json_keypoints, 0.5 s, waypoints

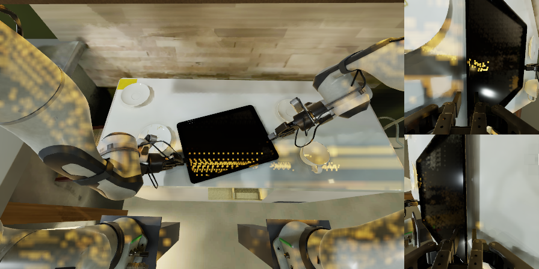R 413 -288 22, -23 73 -64, 19 -61 -77, 24. L 289 114 24, 24 -73 -64, 19 -61 77, 24. Camera 84 19 709, 44 2 -90, 2 -100 -1
{"right": {"points": [440.9, -375.7, 99.2, 408.7, -274.5, 39.0, 416.9, -301.7, 5.2]}, "left": {"points": [260.4, 201.6, 100.9, 293.1, 100.4, 41.2, 284.8, 127.3, 7.3]}}

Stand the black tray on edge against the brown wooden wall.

{"right": {"points": [435.8, -354.2, 95.4, 406.3, -260.0, 26.4, 410.0, -272.2, 11.0]}, "left": {"points": [270.3, 179.8, 97.1, 299.4, 85.3, 28.5, 295.8, 97.5, 13.1]}}
